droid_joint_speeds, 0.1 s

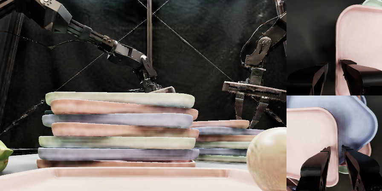R joints -38 -19 51 -10 38 83, 198 -254 91, 28 21 -94, -38 -87 -31, 19. L joints 30 34 -21 -6 63 -35, 270 -30 90, 4 -28 -96, -36 -90 25, 20. Camera -310 15 36, 97 1 26, 0 -100 1

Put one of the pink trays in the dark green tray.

[-0.01, -0.01, 0.00, 0.01, 0.01, -0.01, 0.80, -0.01, -0.01, 0.00, -0.01, 0.00, 0.01, 0.81]
